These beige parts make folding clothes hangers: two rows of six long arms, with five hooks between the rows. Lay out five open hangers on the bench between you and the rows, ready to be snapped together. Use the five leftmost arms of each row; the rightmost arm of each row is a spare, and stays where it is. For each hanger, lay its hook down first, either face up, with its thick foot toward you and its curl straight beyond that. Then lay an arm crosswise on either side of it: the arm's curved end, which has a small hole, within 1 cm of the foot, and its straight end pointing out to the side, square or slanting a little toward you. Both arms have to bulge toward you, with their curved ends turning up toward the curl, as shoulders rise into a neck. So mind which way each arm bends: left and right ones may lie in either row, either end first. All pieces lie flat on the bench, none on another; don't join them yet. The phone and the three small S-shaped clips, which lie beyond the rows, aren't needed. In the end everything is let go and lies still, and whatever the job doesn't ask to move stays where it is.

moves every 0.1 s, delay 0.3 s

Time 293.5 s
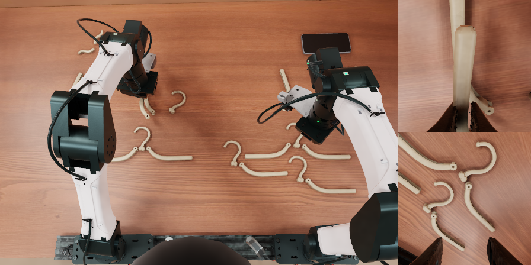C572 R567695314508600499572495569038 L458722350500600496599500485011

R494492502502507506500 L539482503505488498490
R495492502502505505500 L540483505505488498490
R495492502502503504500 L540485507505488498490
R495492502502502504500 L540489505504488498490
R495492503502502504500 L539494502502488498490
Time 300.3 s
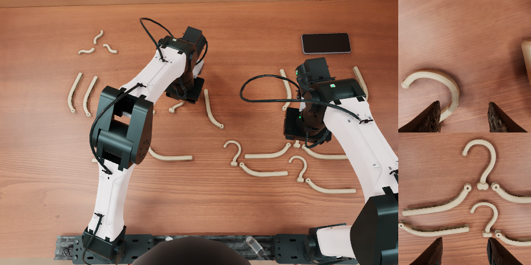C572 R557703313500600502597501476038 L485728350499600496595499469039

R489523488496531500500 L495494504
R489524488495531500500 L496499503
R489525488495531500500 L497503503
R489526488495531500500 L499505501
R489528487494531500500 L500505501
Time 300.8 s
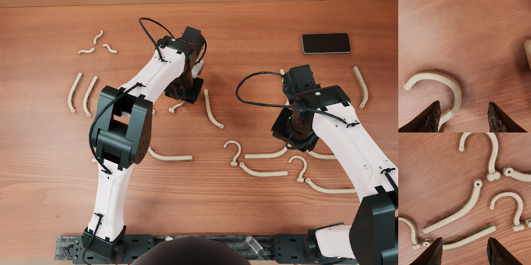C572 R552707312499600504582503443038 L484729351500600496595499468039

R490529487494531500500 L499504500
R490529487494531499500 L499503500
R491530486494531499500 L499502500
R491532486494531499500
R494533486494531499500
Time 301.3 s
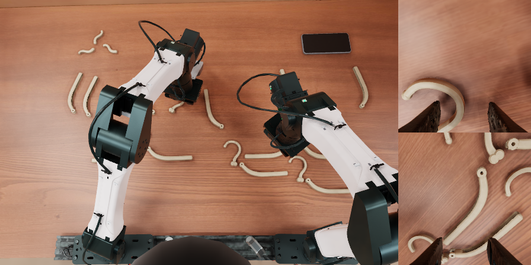C572 R547713312499600504556504417038 L484731351500600497595499467039

R495534486493530499500
R498532485493528499500
R499530485494525499500
R500525485494519498500
R500522486494513498500
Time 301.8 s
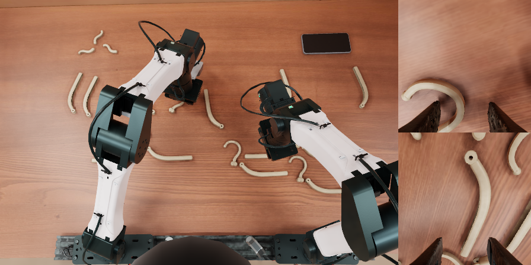C572 R544721312498600504522504402038 L484731351500600497595499467039

R501519487494507498500
R502517487495504498500
R502515486495502498500
R502514486495501498500
R502514487495500498500
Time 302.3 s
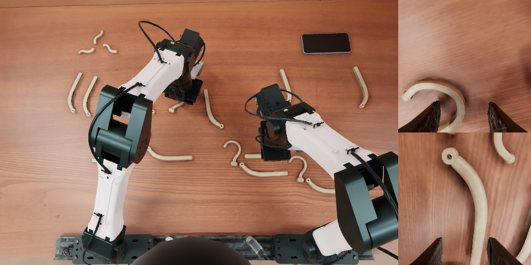C572 R543724311498600504505504400038 L484731351500600497595499467039

R501513487495499498500
R501514490496499498500
R501513494
R501511497
R501510497
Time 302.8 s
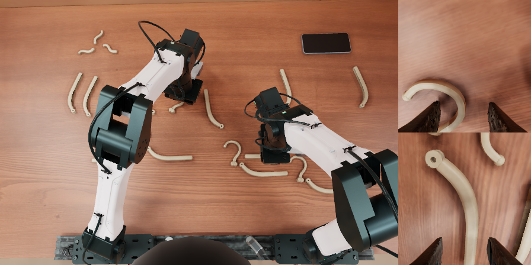C572 R543727309500600500504500400038 L484731351500600497595499467039

R501510498
R501509498
R501507497
R501505498
R501503498
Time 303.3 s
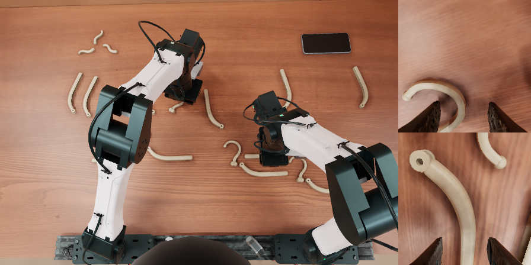C572 R543730309500600500504500400038 L484731351500600497595499467039

R501502498
R501502498
R501502498
R501502499
hold
hold
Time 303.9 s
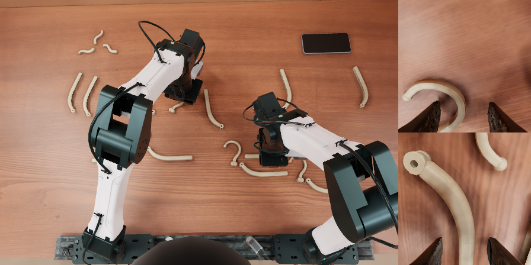C572 R543731308500600499504499400038 L484731351500600497595499467039

hold
hold
R500500500500500500462 L500501500500500500461
R500500500500500500462 L500501500500500500461
R500500500500500500486 L500501499500500500487
R501500499500500500490 L500500499500500500493
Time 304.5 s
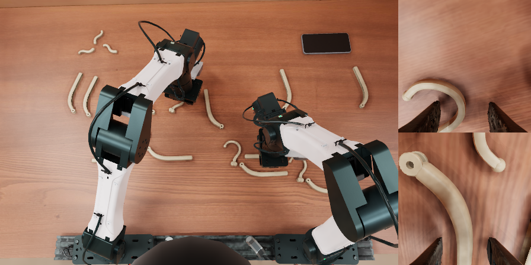C572 R543732308500600499504499400014 L484731351500600498595499467014

R500500500500500500490 L500500499500500500494
R500500500500500500490 L500501499500500500493
R498493506502500501490 L502487505503499499494
R495487512505500502490 L504473511506499498494
R495486513505500502490 L505472512506499497494
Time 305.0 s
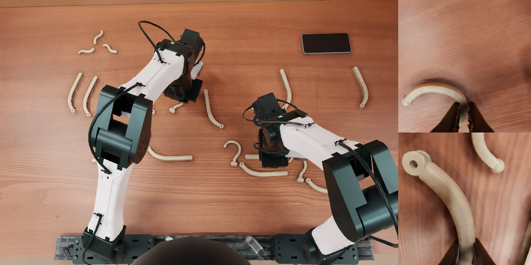C572 R543732308500600499504499400011 L484731351500600498595499467008

R495483513505500502490 L504465511507497497494
R495480513505500502490 L504457511507496497494
R496478512505499502490 L502453506507494497494
R497477512505499502490 L501449504508492497494
R499481510504499502490 L497454494508491497494
R500485508504499502490 L492463482506491497494
R501489505503498501490 L487475472503491498494
R502491503502498501490 L486481470503491499494
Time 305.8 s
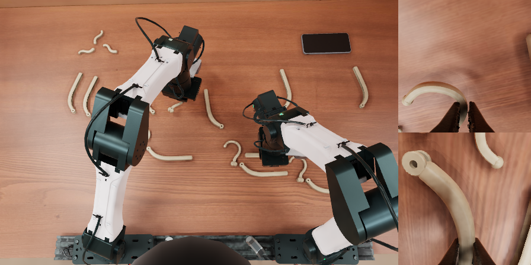C572 R543729308500600499504499400011 L483723349500600498596499472008

R503493501 L486483470503490499494
R503495500500499500490 L487483470504490498494
R503495500 L487483472504490498494
R503495501 L487484472504491498494
R502495502 L488485473504491498494
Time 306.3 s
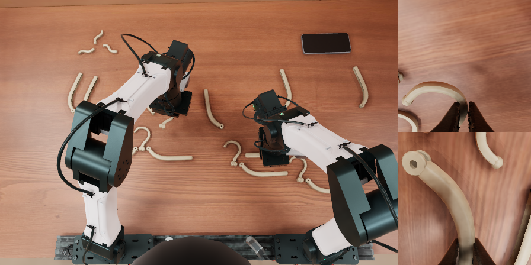C572 R543729308500600499506499400011 L477722334499600496598500481008

R502495502 L488486473504491498494
R502495502 L488486473505491498494
R502495502 L487487473505491498494
R502499503 L488489473504491498494
R502504503 L488491474504491498494
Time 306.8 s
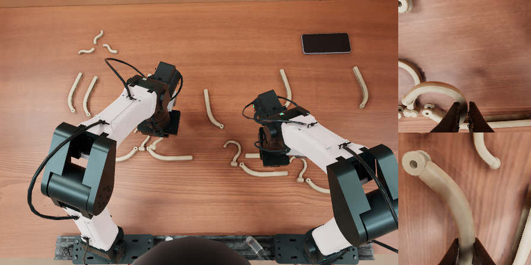C572 R544729308500600498506498400011 L470722319500600495599500490008

R501507503 L489494476504491498494
R502510500 L490496478504491498494
R503510498 L492500482504491499494
R503509497 L494502485503491499494
R502508497 L496499492503492499494
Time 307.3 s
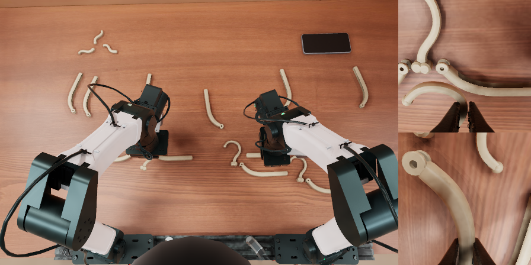C572 R544729309500600500506500400011 L464722306500600496600500498008

R502507498 L497499496503493499494
R502507498 L499500499504493499494
R502506498 L499499500503495499494
R502506498 L500497501503496499494
R502505497 L501497504503496499494
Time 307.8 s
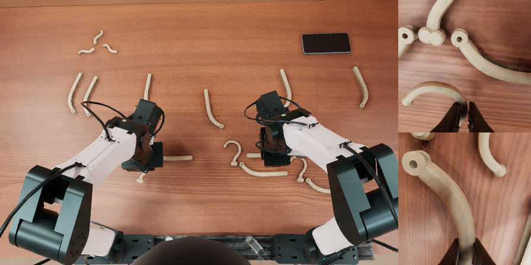C572 R544730309500600500506500400011 L461726300500600495600500506008

R501503498 L501496503503497499494
L501495504503497499494
L501494504503497499494
L502494505503498499494
L502494505503498499494
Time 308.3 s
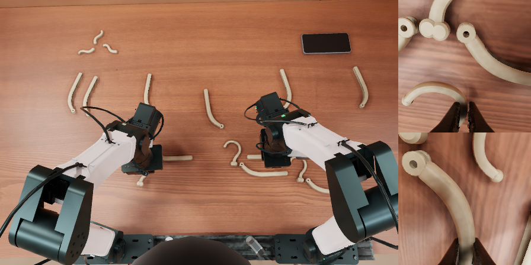C572 R545731308500600499506499400011 L461728299500600494600501508008

L502494504503498499494
L502497504503498499494
L502501504503499499494
L501505502
L500507499
L500509498
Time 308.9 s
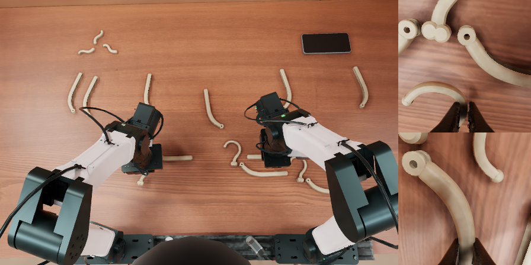C572 R545731308500600499506499400011 L461727300501600497600499510008

L499509497
L499508496
L499507496497500501494
L499505496
L499505497
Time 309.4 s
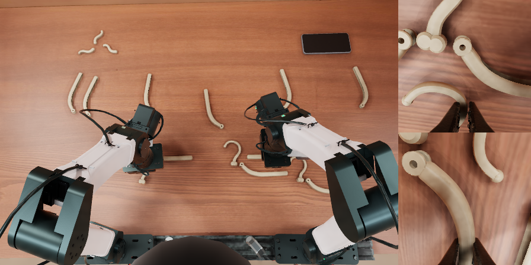C572 R545731308500600499506499400011 L461729301502600500599498510008

L499504497
L499504497
L499503498
L500502498
hold
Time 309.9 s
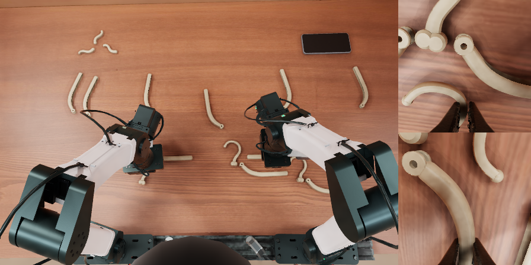C572 R545731308500600499506499400011 L461730300501600498599499510008

hold
hold
R500500500500500500529 L500500500500500500533
R500500500500500500529 L500500500500500500533
R500500500501500500520 L500500500500500500520
hold
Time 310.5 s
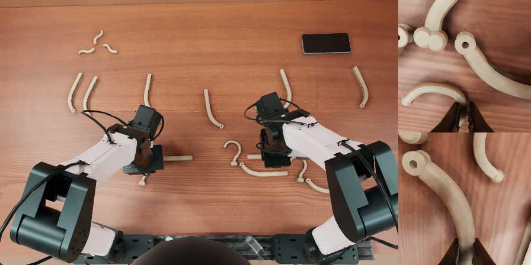C572 R545731308500600499506499400018 L461730300501600498599499510019

hold
hold
R497489507503498501500 L502492506502501499500
R495480513505497502500 L504483512505501498500
R495473514506491502500 L504476514505502498500
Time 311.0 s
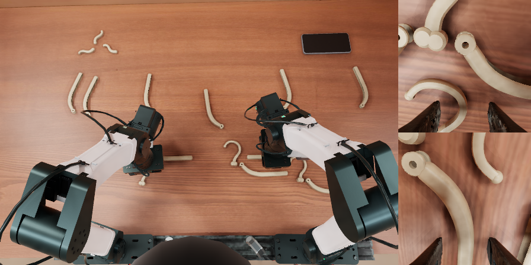C572 R545732308500600499506499400038 L461730300501600498599499510039

R495467515506486502500 L504469516506504498500
R497466518506481502500 L500466522507505498500
R498468520506478501500 L496467524507507498500
R501473525505476501500 L489472530507507498500
R503477529505475501500 L483477534507508499500
R506483533504475500500 L478482538506509499500
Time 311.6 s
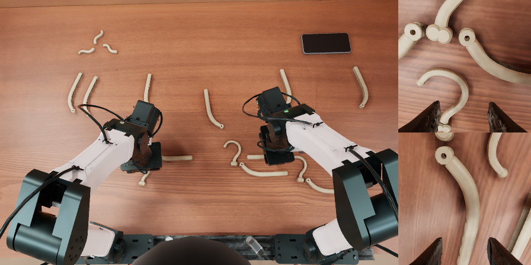C572 R545725309500600500519500402038 L460725300500600496600500509039

R507490532502474499500 L476488538504510500500
R507496531500474499500 L474493537502511500500
R508497531500473499500 L474493536501512500500
R508496533501473499500 L474493537502512500500
R507496533501473499500 L474493538503512500500
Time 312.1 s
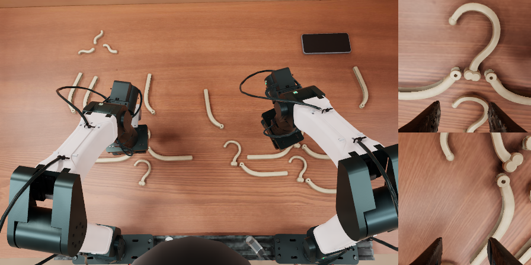C572 R548720321499600502548502412038 L450720313501600500600499504039

R507495533502473499500 L473493537503511500500
R508495533502474499500 L473492537503511500500
R509495532501474499500 L473492537503511500500
R509495533501474499500 L473492538503511500500
R508495533502473499500 L472493538502510501500
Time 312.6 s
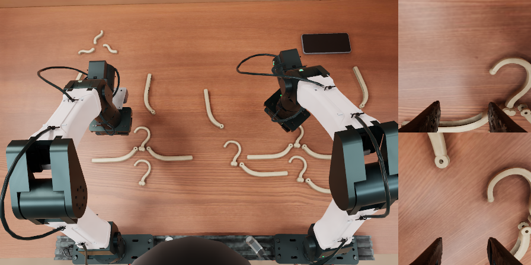C572 R552720332500600502572502431038 L438720325500600499600500496039

R508495533502473499500 L472493538503510501500
R508495533502474499500 L472494537503510501500
R509496533501474499500 L471493536503510500500
R509497532501474499500 L471494536503510500500
R509498532501474499500 L472495536503509501500
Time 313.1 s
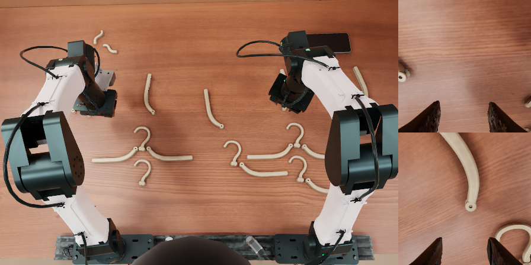C572 R556720344500600502590501456038 L427720339500600499599500488039

R508501530502474499500 L474498534503509501500
R507503528502474499500 L476500532502509501500
R506508522500474498500 L478504526502509500500
R506510519500474498500 L481508522501509500500
R505512513499476499500 L486509515501509500500
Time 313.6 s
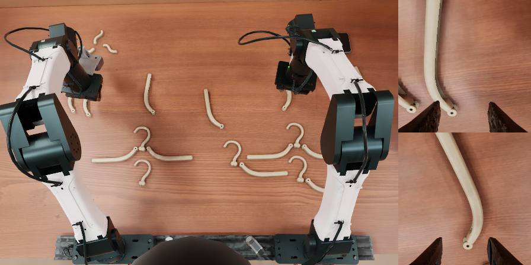C572 R559721355500600503599501484038 L416721351499600499598500481039

R504512510499479499500 L490509513501508500500
R503509507500484499500 L494506509501507500500
R502506505500488500500 L495503507501505500500
R501502505500493500500 L496499506502504500500
R501502505500496500500 L496497507502503500500
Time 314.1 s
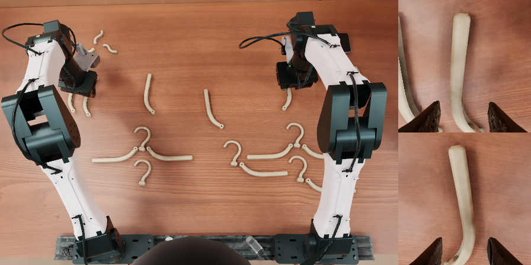C572 R561727358501600500599500511038 L412727354500600496596499474039

R500501505 L496497507
R500499506 L496497507
R500498506 L496496507
R500498506 L496495507
R500502504 L497500506
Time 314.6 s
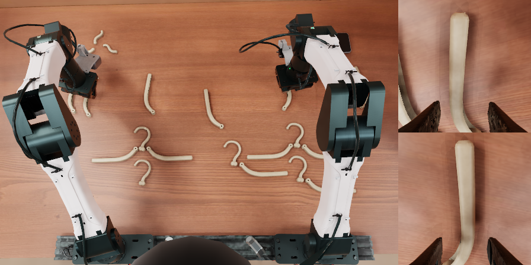C572 R561728358501600499599500517038 L412728354500600495596499472039

R500506502 L499505503
R500508501 L500508501
R500510501 L501510500
R500510500 L501511499
R501510499 L502510497
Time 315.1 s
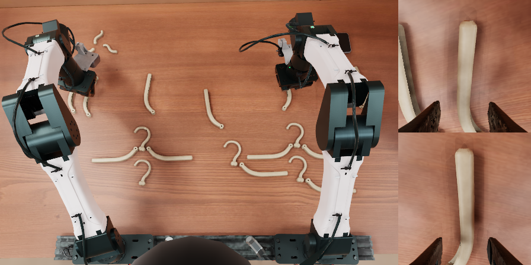C572 R561729359501600500598500517038 L411727356499600498596500470039

R501510497 L502510495
R500508496 L502509495
R500507495 L503508494
R500506495 L503508494
R500506495 L503507494
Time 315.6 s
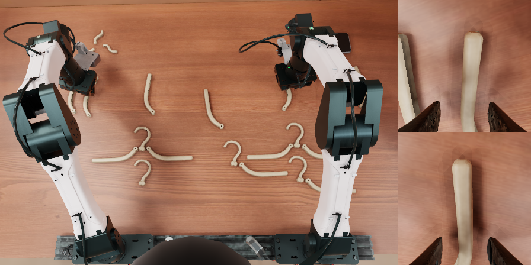C572 R561730361500600501598499517038 L410729357499600499595501470039

R500506495 L503507494
R500505495 L503506494
R500504497 L502504497
R500502498 L501502498
hold
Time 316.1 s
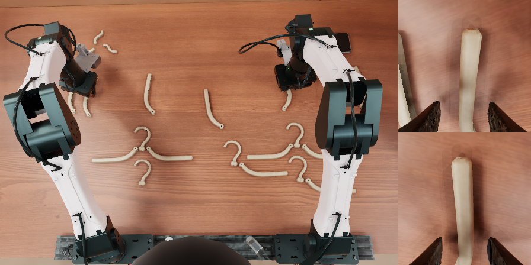C572 R561731360501600500598499517038 L411730356499600498595500470039

hold
hold
hold
R500500500501500500461 L501499501500500500461
R500500500500500500461 L500499500500500500461
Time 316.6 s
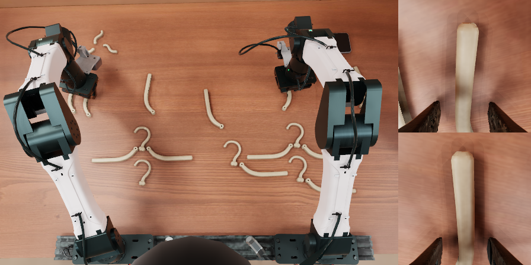C572 R561732359501600500598500517038 L411731356499600497595500470039

R500499500500500500486 L500499501500500500487
R500498500500500500490 L500499501500500500491
R500499500500500500490 L500499501500500500490
R500499500500500500490 L500499501500500500490
R499484506504500500490 L498484507504498501490
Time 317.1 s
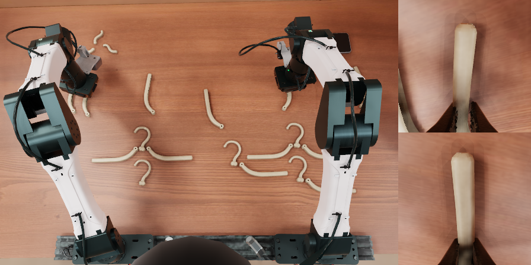C572 R561732359501600500598499518011 L411731356499600497595500470011

R499469513507499500490 L496469514507496502490
R499462513507498500490 L496462513508490502490
R498456514508497500490 L497457512508484501490
R495454513508496501490 L500457502506478501490
R492452512509495501490 L501454499507475501490
R486456511509494501490 L504457490507473501490
R481461510509494501490 L509466477506473501490
R475467508508493501490 L512478467503472500490
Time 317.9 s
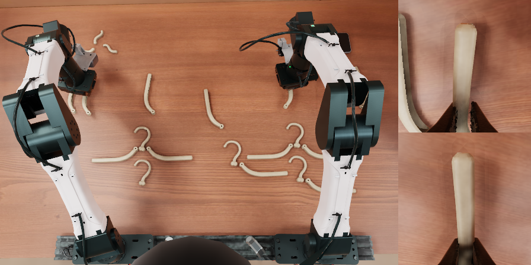C572 R561726359501600499598500519011 L411725355500600497599500486011

R471470507507493501490 L513484464502472500490
R470472506507493501490 L514487464503472500490
R471473507508494501490 L514487465503472501490
R472476506507494501490 L514486465504472501490
R472477505506495501490 L514486467504472501490
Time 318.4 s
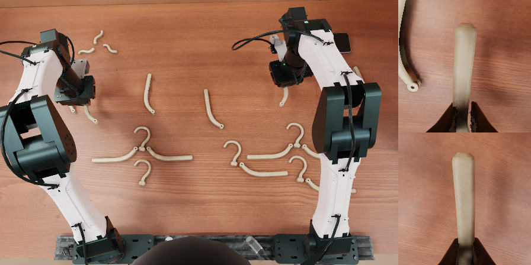C572 R555722359500600500597500525011 L415721343501600497599499514011

R472479505506495501490 L513487466504472501490
R472482505505496501490 L513489467504472501490
R472485504504496501490 L514490467503472501490
R472488504504496501490 L514491467503472501490
R473492502503496501490 L515491467503472501490
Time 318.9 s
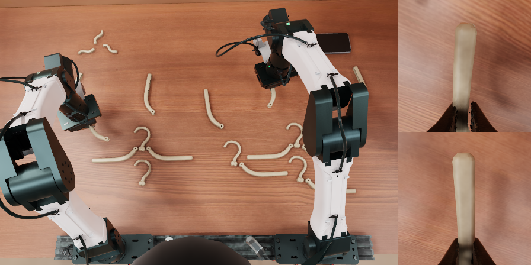C572 R545722358500600500594500534011 L420721324502600497588500548011

R472494501502496501490 L515492467503473501490
R472494501502496501490 L515492467504473501490
R472495501502496501490 L515494467503473501490
R472496500502496501490 L514494467503472502490
R471496500502497501490 L514495468503472502490
